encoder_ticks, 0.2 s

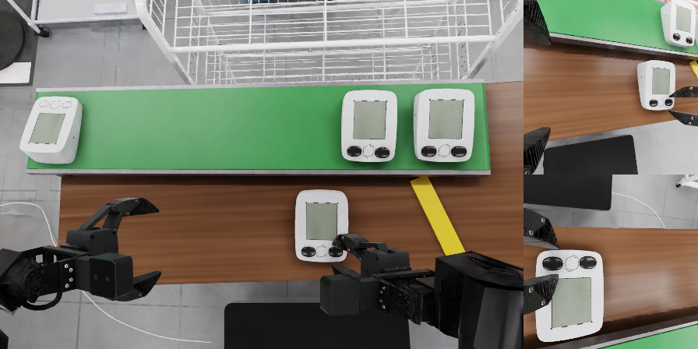R joints -53 -54 90 -136 -36 56 5, 316 -49 83, 24 45 -86, 97 -5 24, 33. L joints -67 91 -91 -133 21 21 -41, 346 236 173, 20 -47 -86, -97 3 -24, 97. Camera 309 -12 905, 19 11 -98, -2 -99 -12
1441,1437,3068,505,1642,2685,2109,33,1287,3086,1014,536,2284,2292,1577,97

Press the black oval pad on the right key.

1444,1432,3061,479,1629,2701,2090,36,1287,3086,1014,536,2284,2292,1577,98
